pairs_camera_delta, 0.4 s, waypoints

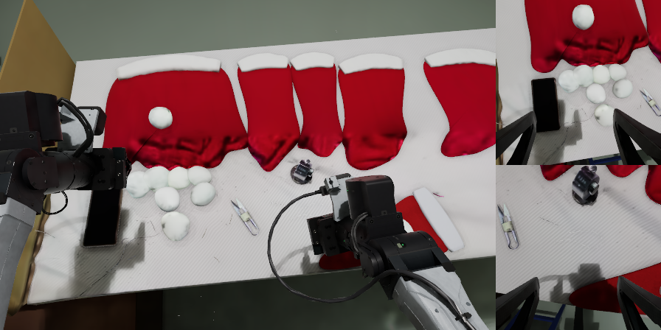R 167 117 640, -14 0 99, 97 -22 13, 80. L -261 2 579, 3 -5 100, 100 0 -3, 80. Camera 748, -1 -45 -89

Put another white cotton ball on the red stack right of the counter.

R: position x=-123 y=-30 z=+16 rotation rx=-0.1 ry=-2.5 rz=-7.9 grip=-1 | L: position x=-28 y=+77 z=-115 rotation rx=-0.7 ry=-3.0 rz=-5.6
